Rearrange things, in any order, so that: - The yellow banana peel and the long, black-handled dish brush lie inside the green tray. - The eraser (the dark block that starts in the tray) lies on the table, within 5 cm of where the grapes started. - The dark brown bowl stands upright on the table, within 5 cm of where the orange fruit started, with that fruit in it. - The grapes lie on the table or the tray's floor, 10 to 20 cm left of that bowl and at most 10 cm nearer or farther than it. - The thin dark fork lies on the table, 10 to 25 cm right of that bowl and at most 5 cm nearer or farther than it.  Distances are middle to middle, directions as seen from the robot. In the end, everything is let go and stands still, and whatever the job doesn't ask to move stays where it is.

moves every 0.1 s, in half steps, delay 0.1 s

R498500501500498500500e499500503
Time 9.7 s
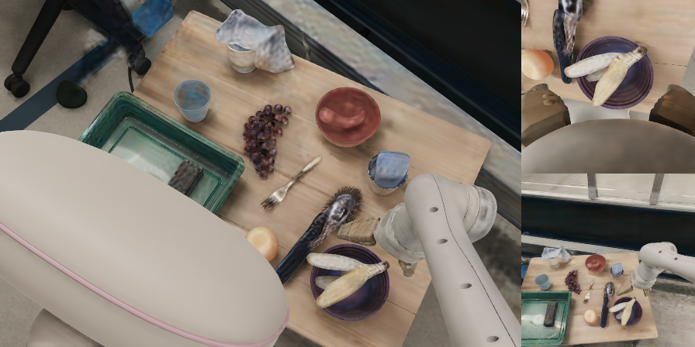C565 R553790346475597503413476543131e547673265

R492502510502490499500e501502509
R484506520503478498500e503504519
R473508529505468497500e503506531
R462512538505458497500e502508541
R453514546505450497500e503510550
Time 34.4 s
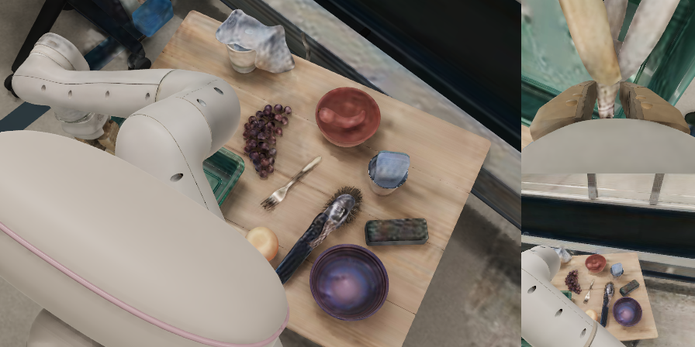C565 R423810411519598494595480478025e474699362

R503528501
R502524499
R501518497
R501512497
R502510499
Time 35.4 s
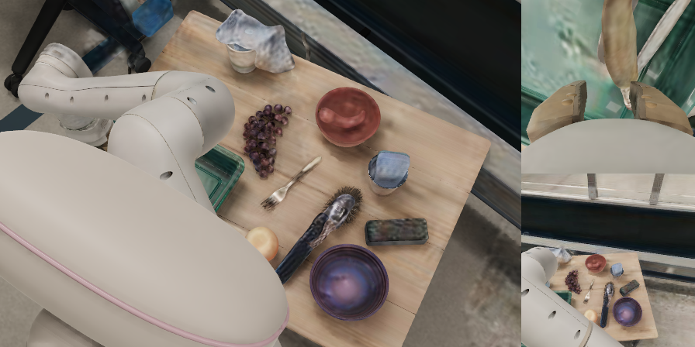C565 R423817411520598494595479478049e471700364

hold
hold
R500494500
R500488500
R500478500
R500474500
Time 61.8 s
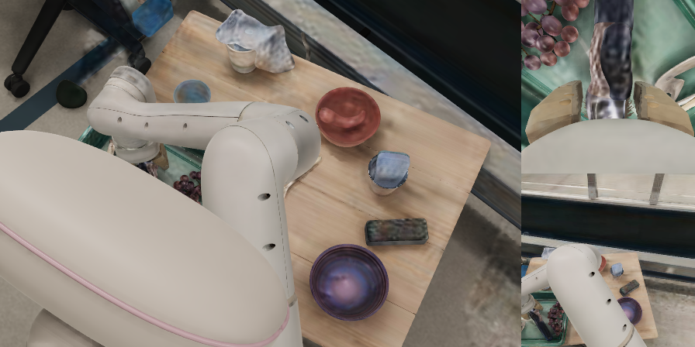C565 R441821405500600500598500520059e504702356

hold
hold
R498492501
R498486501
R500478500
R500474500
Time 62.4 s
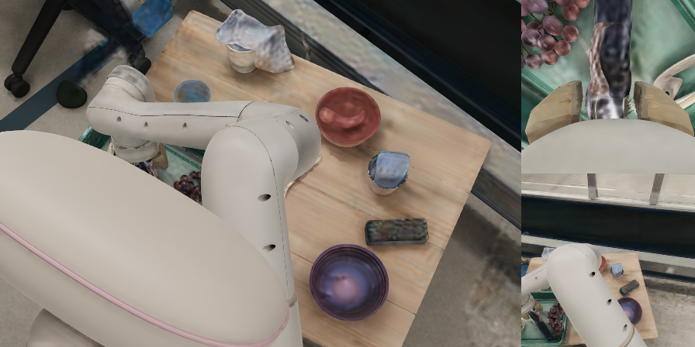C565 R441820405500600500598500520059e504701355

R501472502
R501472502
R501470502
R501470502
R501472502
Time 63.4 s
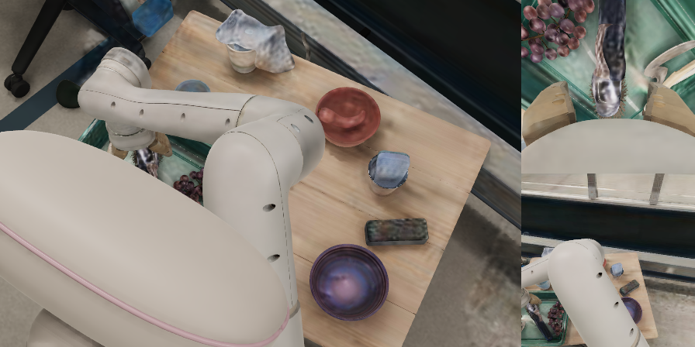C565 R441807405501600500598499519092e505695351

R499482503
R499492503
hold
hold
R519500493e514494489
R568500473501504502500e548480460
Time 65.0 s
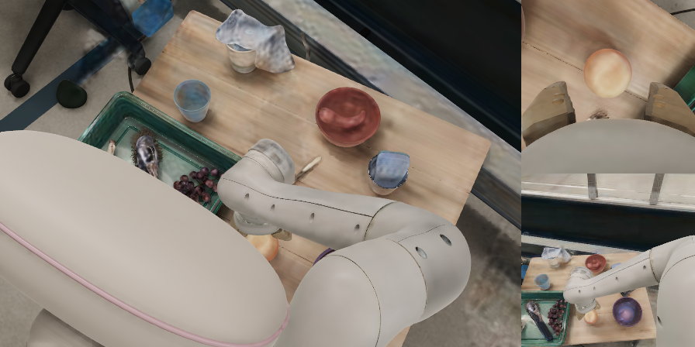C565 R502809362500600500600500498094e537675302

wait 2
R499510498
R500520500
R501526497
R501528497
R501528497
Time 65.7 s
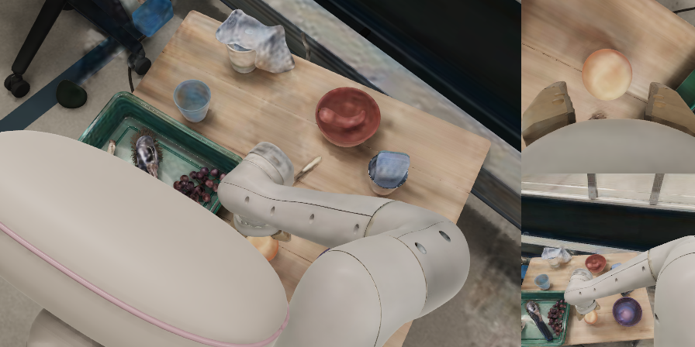C565 R502812362500600500600500498094e537676304

R501528497
R501526497
R501526497
R501528497
R501528497
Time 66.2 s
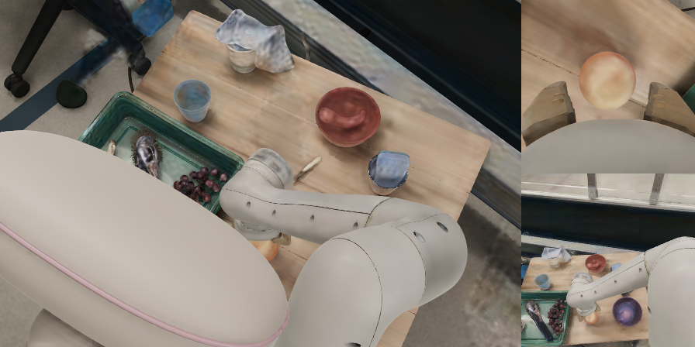C565 R502817362500600500600500498094e538679307

R500524496
R500520496
R501512497500500500460
R501506497500500500460
R502504499498500501460
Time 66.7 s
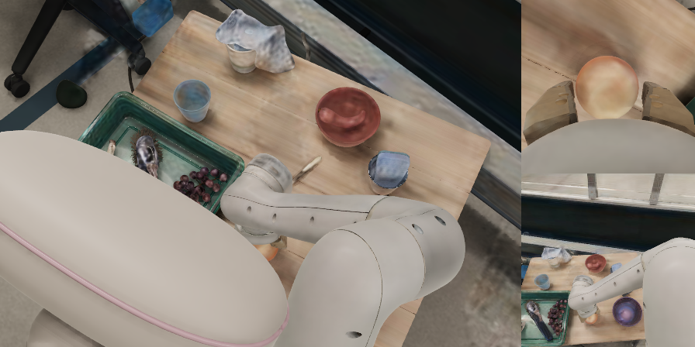C565 R502821362500600500600500498074e539681310

R502504499498500501460
R502504499500500500460
R501504497500500500460
R501498497
R502492499
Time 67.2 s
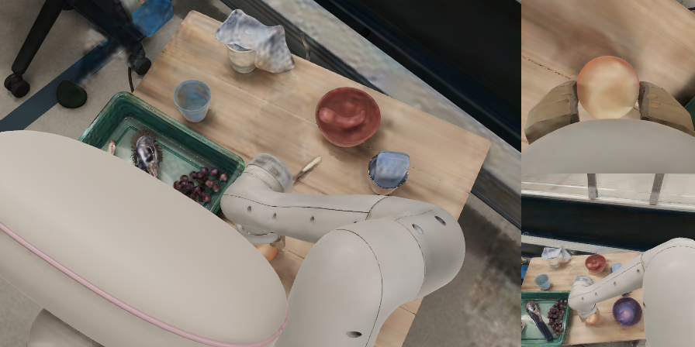C565 R502821362500600500600500498069e539681310

R502482499
R502474499
R501470502
R500470504
R500470504
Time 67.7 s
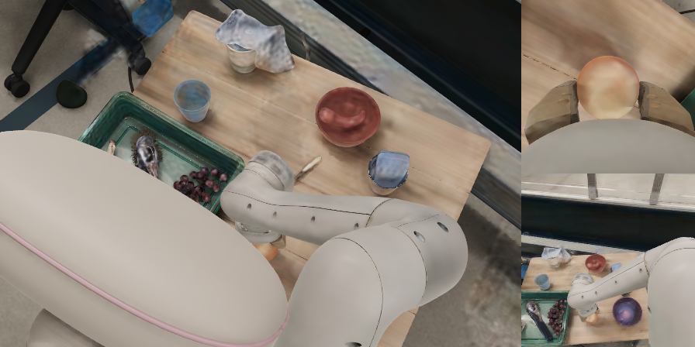C565 R502817361500600499600500498069e538679307

R500472504
R500472504
R499470503
R500470504
R502470503
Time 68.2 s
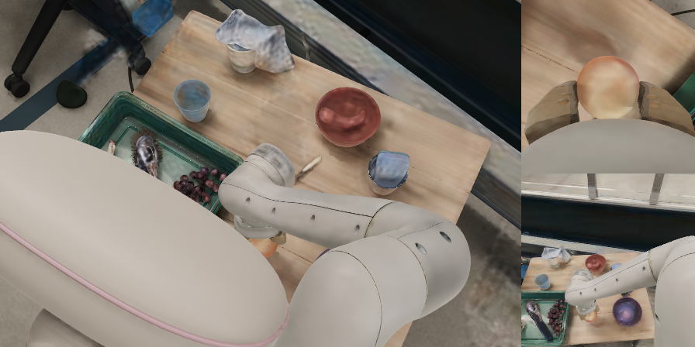C565 R502811361500600499600500498069e537676303

R501470502
R500470504
R500470504
R499472503
R499482503
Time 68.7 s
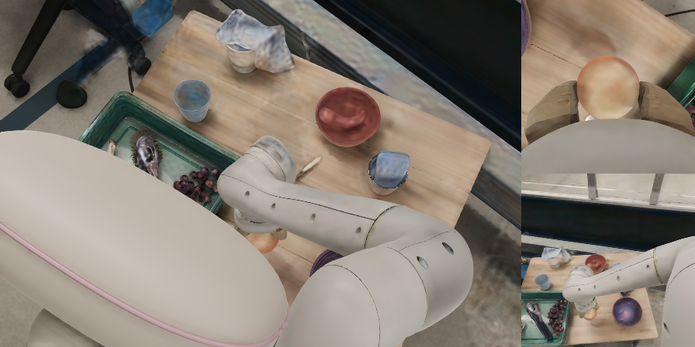C565 R502804361500600499600500498069e536673299

R499490503
R501496502
R501496502
R501496502
R499496503
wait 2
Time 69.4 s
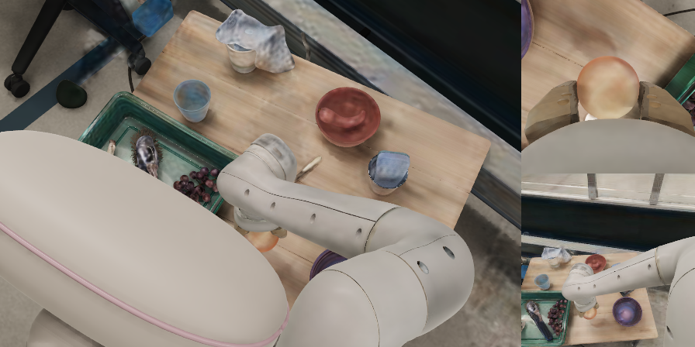C565 R502803361500600500600500498069e537672296

hold
R520500494500510500490e509502487
R573500480500536500490e528506454
R635502455500566500490e549512412
R672506427500584500490e555518380
R675506406498588501490e548520370
R648506404498576501490e535518383
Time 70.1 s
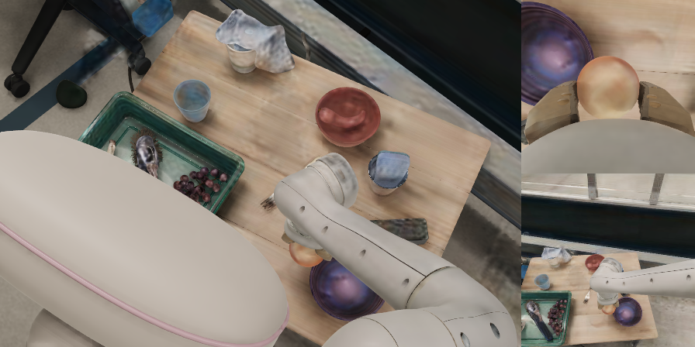C565 R529802351500600500587500451069e544674280

R594506431500548500490e519512422
R537506469500520500490e508508467
R507504493
hold
hold
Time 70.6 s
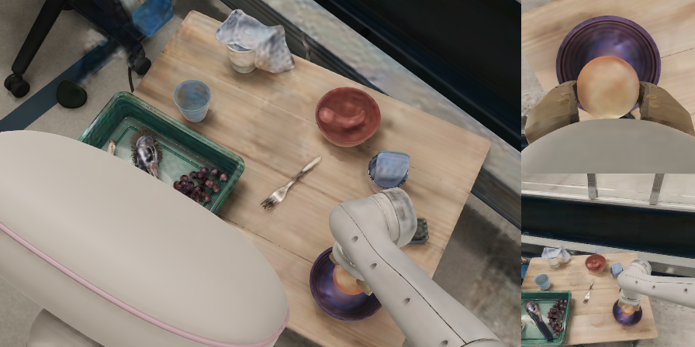C565 R546803340500600500570500428069e548676265

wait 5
R500512500
R500524500
R497530499
R497530499
R497530499
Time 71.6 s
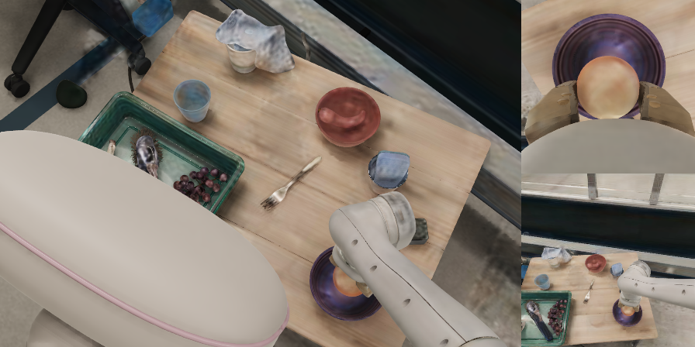C565 R546807340500600500569500428069e550678267

R496530498
R496530498
R497530499
R497532499
R496532498
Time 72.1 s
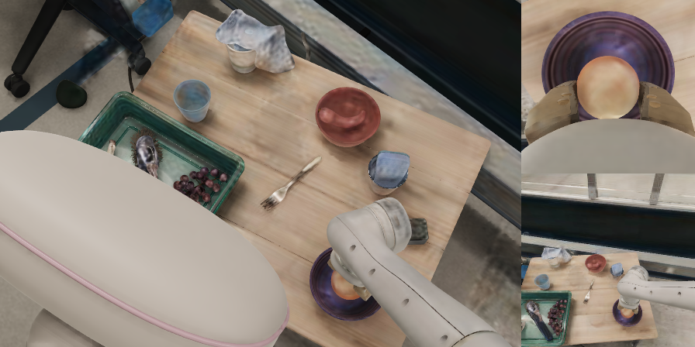C565 R546814341500600500569500428069e553682270

R496524498
R499518498
R499514498
R497512499
R497506499500498500515
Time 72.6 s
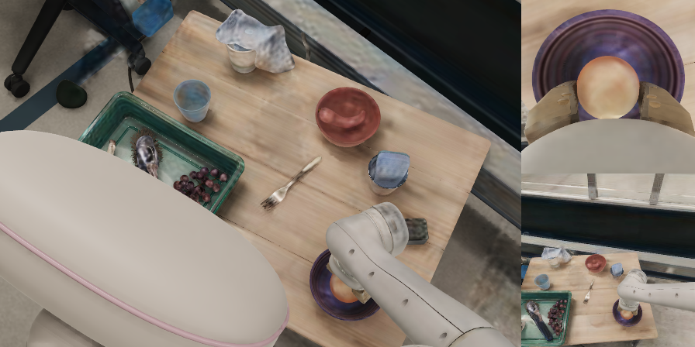C565 R546819340500600500569500428069e554684272

R499502498500498500515
R499502498500500500512
hold
hold
hold
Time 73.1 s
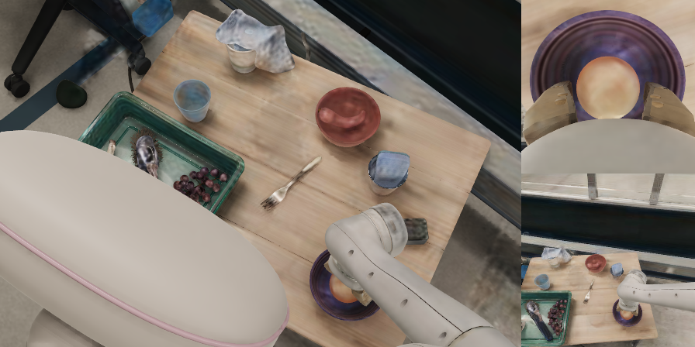C565 R545820340500600500569500428082e554684272

hold
R500494500
R500488500
R500478500
R501470502
R502468503
R502468503
R501470502
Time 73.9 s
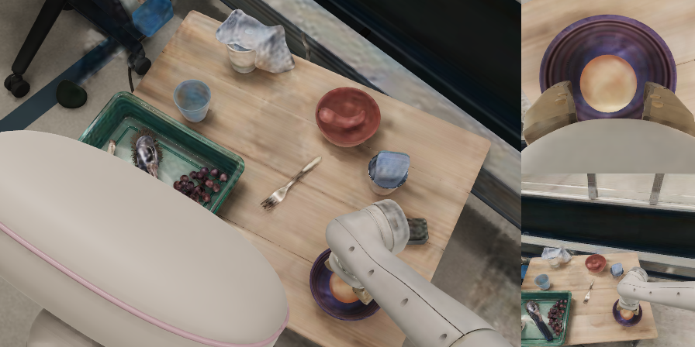C565 R545814340500600500569500428082e553682270

R501468502
R501468502500500500460
R502468503500500500460
R502480503500500500465
R502492503502500499484
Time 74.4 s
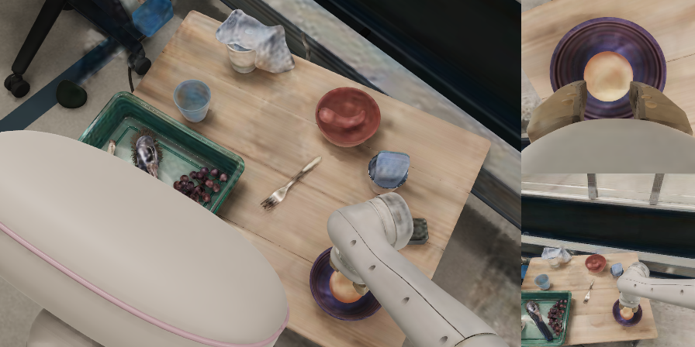C565 R545808340500600499569500428043e550679267

R501496502502500499494
hold
hold
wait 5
R506502487503504505500e503500482
R520504461510514512500e501500438
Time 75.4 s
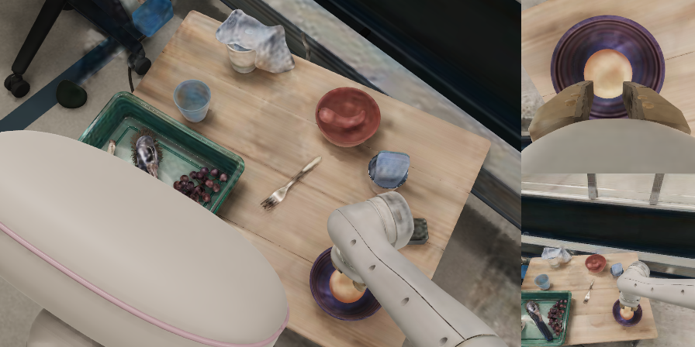C565 R545807340500600501569501428032e550678264

R539506431519526519500e495500390
R549502412524534520500e486500365
R548498415524534516500e477498373
R535498443517524508500e479500414
R516500473507510503500e491500463
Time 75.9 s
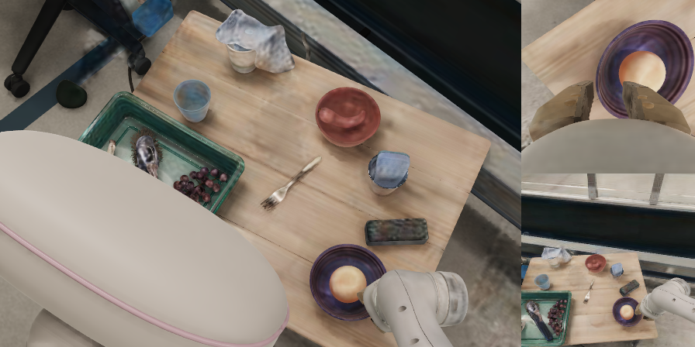C565 R554807325488597521549524416032e547678241

R503500493
hold
hold
hold
R498510504
R496520505
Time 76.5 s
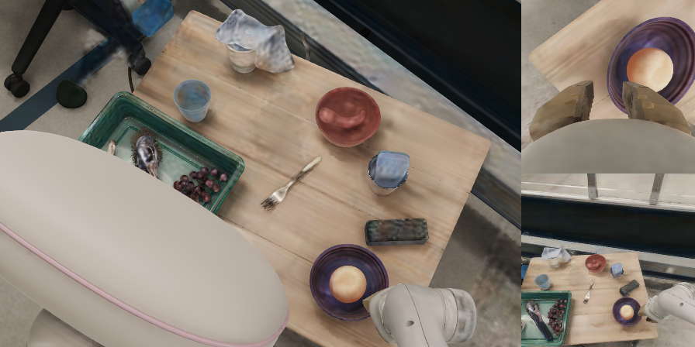C565 R555807323487597523547526416032e546678237

R494526506
R496526505
R496528505
R493526504
R495518503
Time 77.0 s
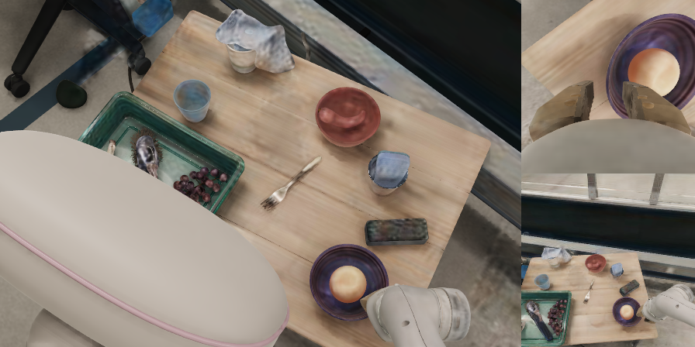C565 R555813324488596523547526416032e549680240

R497516502
R498518504
R495518503
R495516503
R497516502
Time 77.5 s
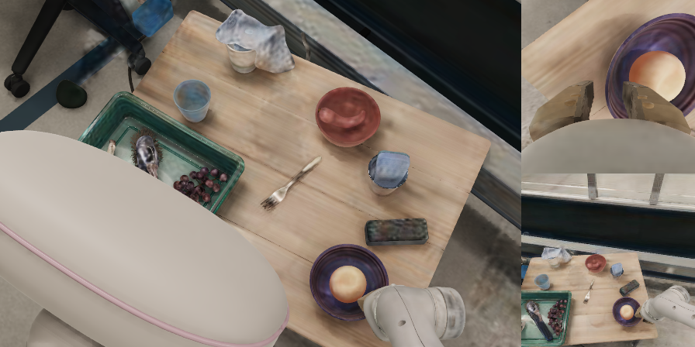C565 R554816325487596523547526416032e551682242

R497512502
R497508499498500501468
R500504500498500501468
R500502500500500500484
hold
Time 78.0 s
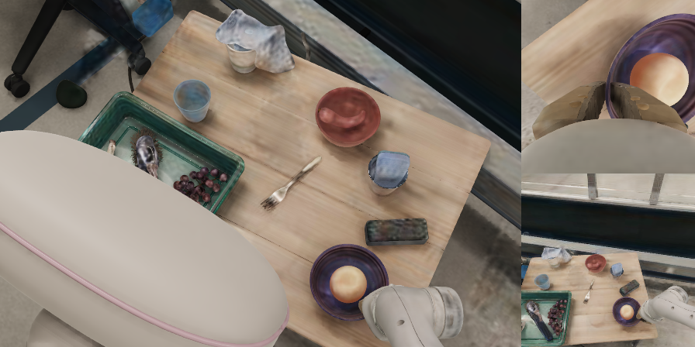C565 R554818325487597523547526416004e552683243

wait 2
R500496500
R500490500
R500482500
R501474502
R502472503
R502472503
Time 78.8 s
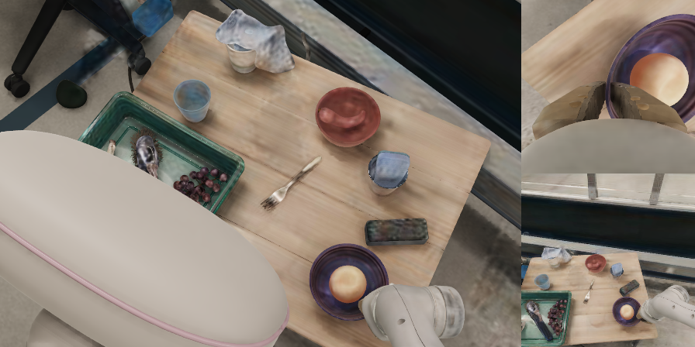C565 R553815325487597522547526416004e551682242

R502482503
R505490504
R504494502
R502494503
R502496503
R502496503
R501496502
hold
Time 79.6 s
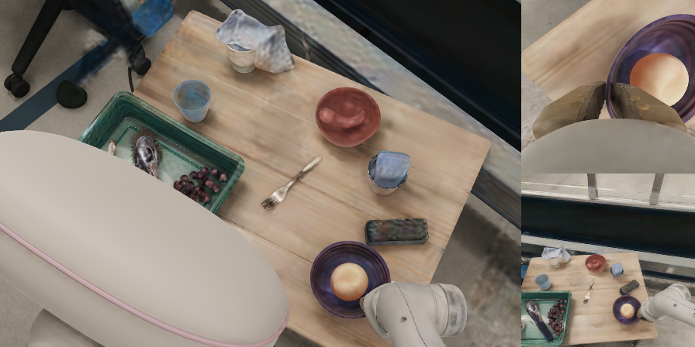C565 R554813325487597523547526416004e550680242

hold
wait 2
R486500518500494500497e503498519
R444500561500478500497e510498565
R391504604500456500497e514496619
R347504625500442500497e508496656
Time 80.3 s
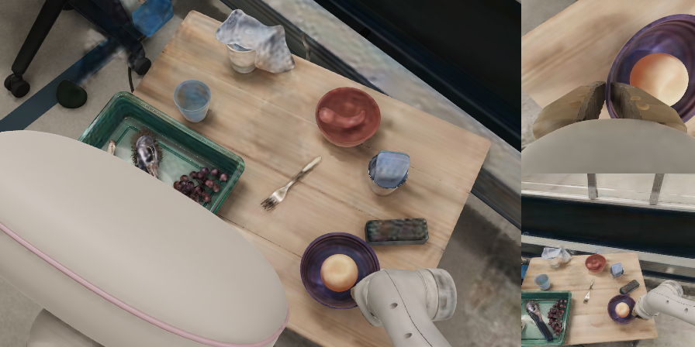C565 R547812333485597521556526421004e550680250

R332504616500440500497e494496662
R345504588500446500497e484496643
R394504550497464499497e484498595
R454504517499486498497e492500540
R491504501
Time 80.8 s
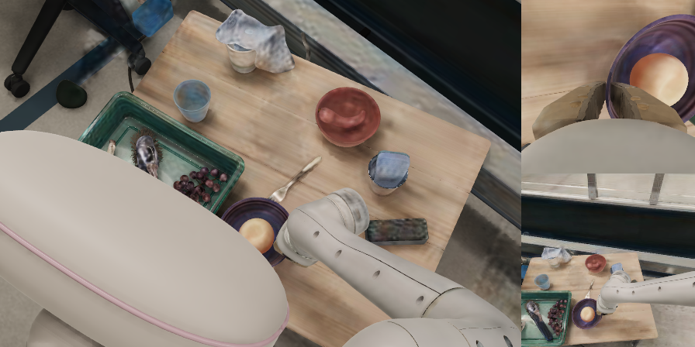C565 R514813355478597513582526450004e549679280

R501502497
hold
hold
R499512498
R499522498
R498524497
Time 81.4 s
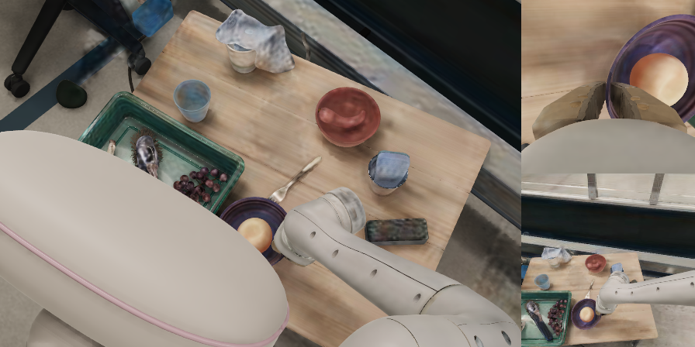C565 R513814355479597514583525450004e549679281

R498520497
R499516498
R499512498
R499508498498500501524
R499506498498500501524
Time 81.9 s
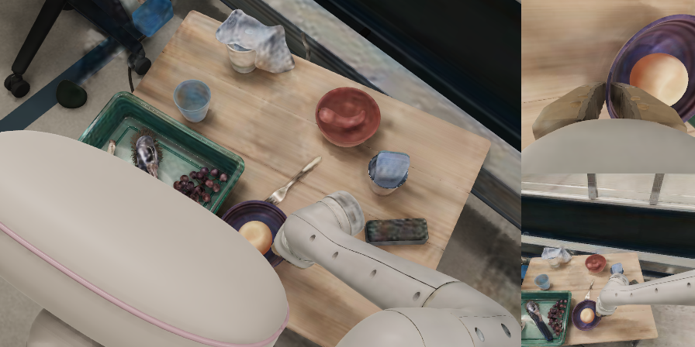C565 R513817355478597514583525450008e550681283

R499504498498500501515
hold
R499504498
hold
hold
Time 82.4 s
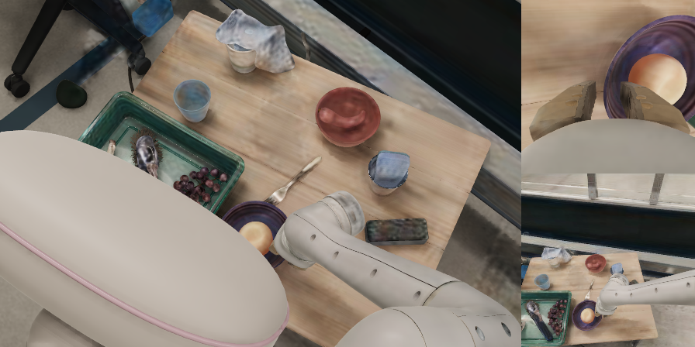C565 R513818355478597513583526450027e550681284

R502494499
R502488499
R504482500
R506476498
R506476498
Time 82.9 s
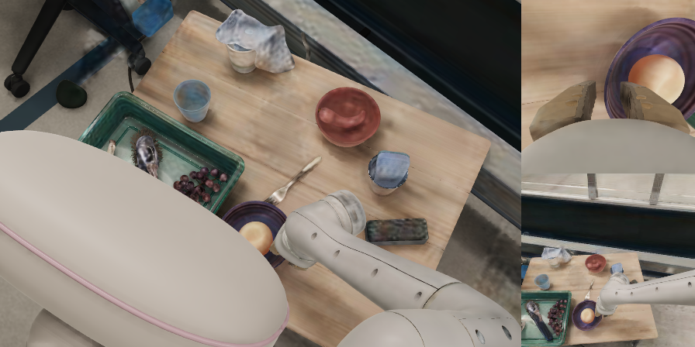C565 R513816354478597512583525450027e550681282

R507476500
R507474500
R506474498
R506474498502500499540
R506476498502500499540
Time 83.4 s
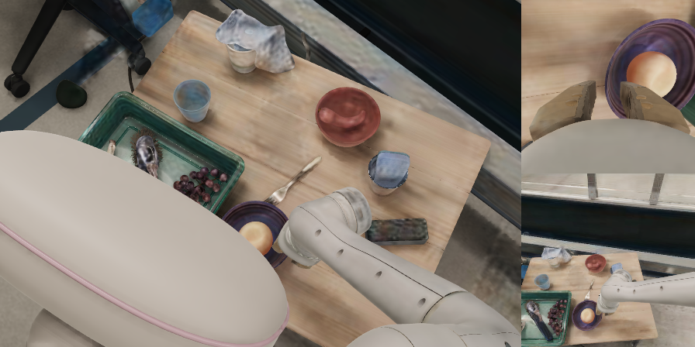C565 R515810353478597512583525450034e548678278

R503484501503500501528
R501492502501500502509
R501496502
hold
hold
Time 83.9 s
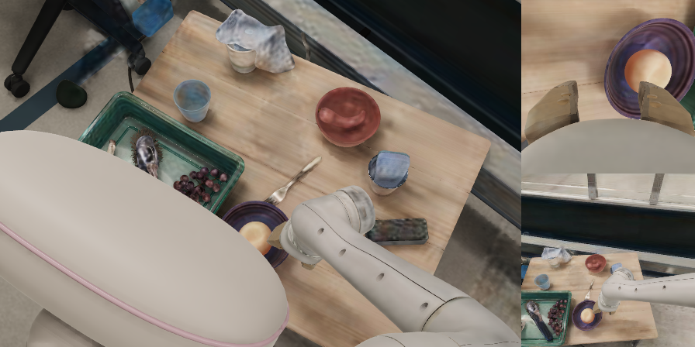C565 R515808354477597513583526450070e548678276

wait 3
R508500509499506498500e502504503
R535500533496520498500e515520512
R570504558491538496500e533544522
R607512572487554494500e546566528
R636522570486568492500e552580531
R658530556483576492500e552588526
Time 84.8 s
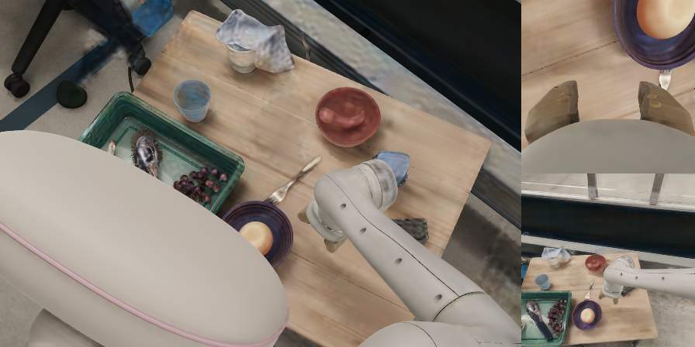C565 R534808366487598511563517424070e555687280

R667536532482578490500e550592523
R656540508482572490500e543584516
R625538492486558492500e532568510
R576526493492536495500e519544504
R530512495497514499500e508520502
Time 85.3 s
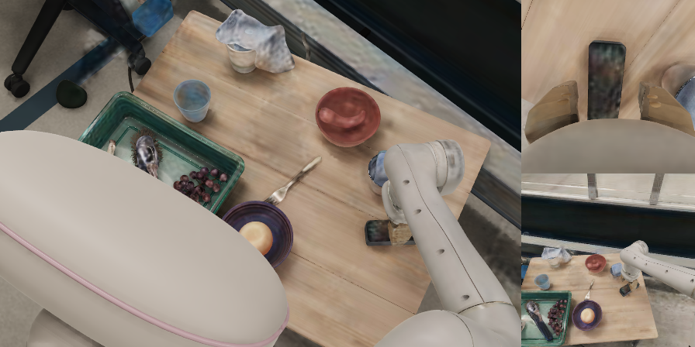C565 R571816371500600501508501400070e565706285

R504504500
hold
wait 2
R500512500
R500522500
R500526500
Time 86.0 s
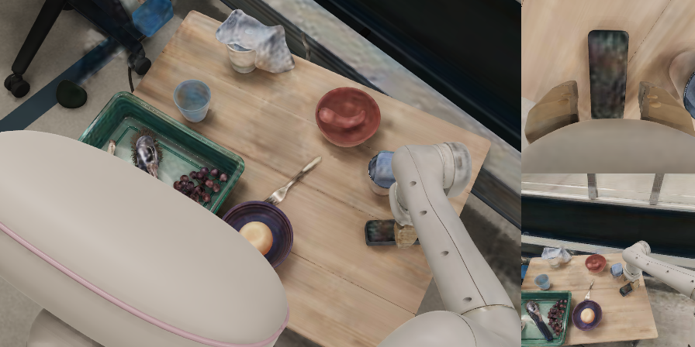C565 R573818370500600500505500400070e566708285

R500524500
R500526500
R500526500
R497522499
R498518501
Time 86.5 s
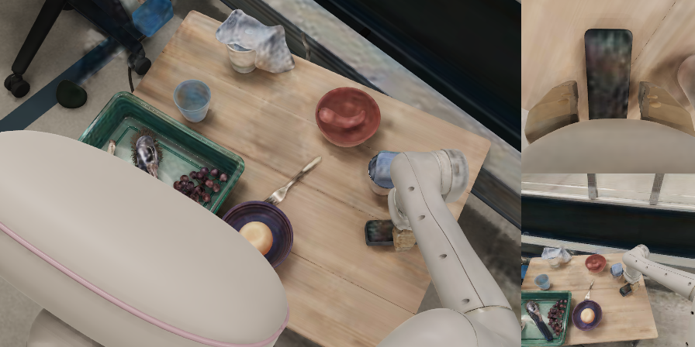C565 R574824370500600500504500400070e567711286

R498510501499500498460
R500504500500502500460
R498502501500500500460
R500502500500500500460
R500502500500500500460
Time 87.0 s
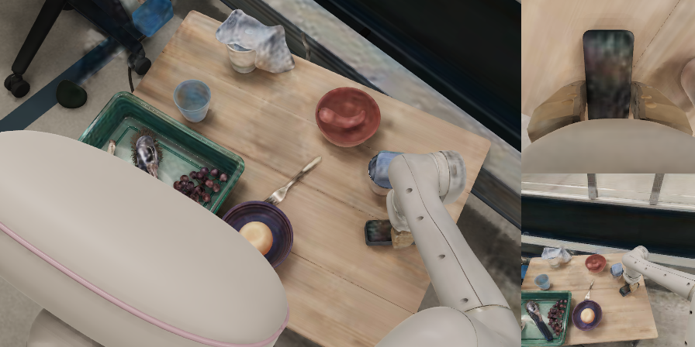C565 R573826370500600500504500400047e567712287

R500502500500500500460
R500494500
R500488500
R500478500
R501470502
R502466503
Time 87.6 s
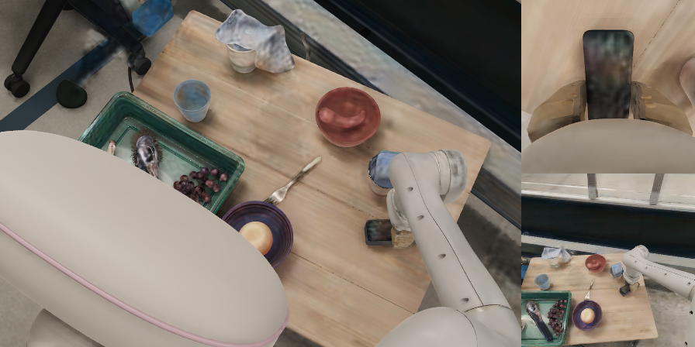C565 R573824370499600500504500400047e567711287

R502466503
R503464501
R503464501
R503466501
R502466503
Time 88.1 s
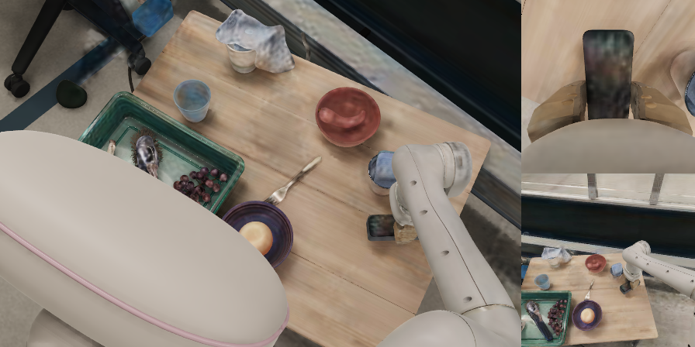C565 R573817370499600499504500400047e566708285

R502466503
R501464502
R501464502
R504464502
R501466502
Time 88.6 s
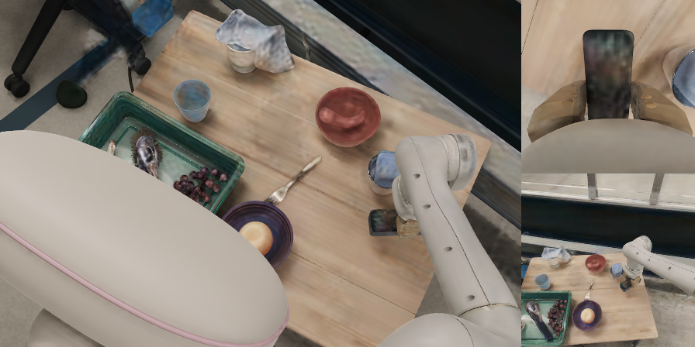C565 R573809370499600499504499400047e564704284

R501466502
R501466502
R503466501e487472499
R501464502e486470500
R504464502
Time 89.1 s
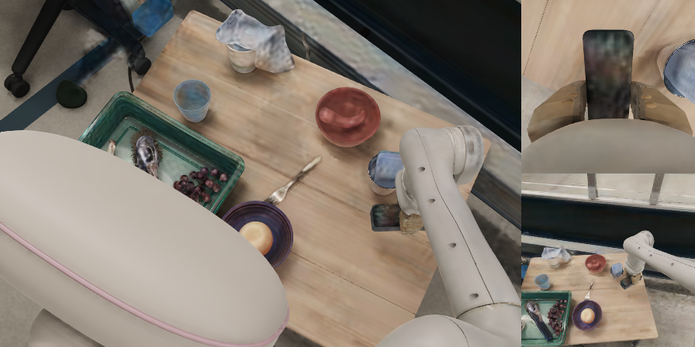C565 R573802370499600500503500400047e562700283

R499466503
R501466502
R501466502
R499466503
R500466504e485472502
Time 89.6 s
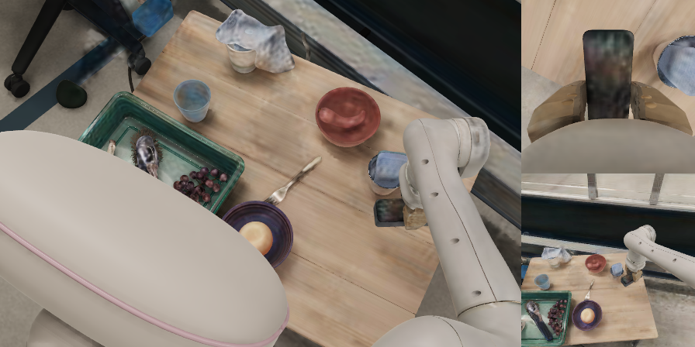C565 R573795370499600499503499400047e561696282

R499466506e483470503
R501476502
R500490500
hold
hold
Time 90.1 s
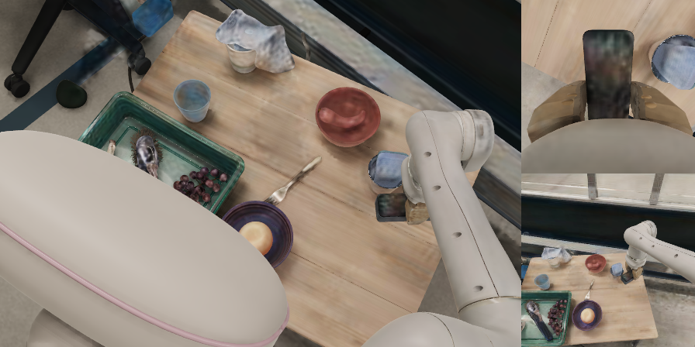C565 R573790370500600500503500400047e558692283

hold
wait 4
R487502520500496500490e497504518
R449508577500484500490e494518565
R395518644502470499490e482536625
R333532688501458502490e462550673
